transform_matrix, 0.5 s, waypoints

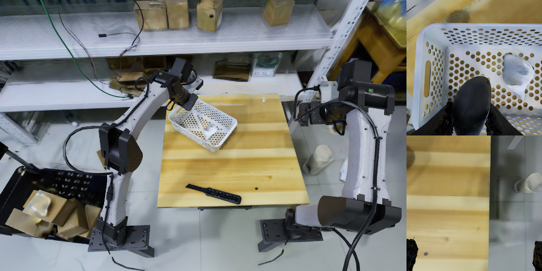R 277 -363 311, 47 -2 -88, -3 -100 1, 94. L 473 42 186, 41 -25 -88, -61 -79 -6, 28. Camera -146 0 876, 55 -1 -83, -4 -100 -2
right matrix: 0.882 -0.026 0.470 0.277 -0.018 -1.000 -0.021 -0.363 0.470 0.010 -0.883 0.311; gripper: 0.094
left matrix: 0.680 -0.606 0.412 0.473 -0.557 -0.793 -0.246 0.042 0.476 -0.062 -0.877 0.186; gripper: 0.028

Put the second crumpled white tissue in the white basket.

right matrix: 0.882 -0.026 0.470 0.277 -0.018 -1.000 -0.021 -0.363 0.470 0.010 -0.883 0.312
left matrix: 0.714 -0.619 0.327 0.484 -0.593 -0.783 -0.189 0.034 0.373 -0.059 -0.926 0.106; gripper: 0.017
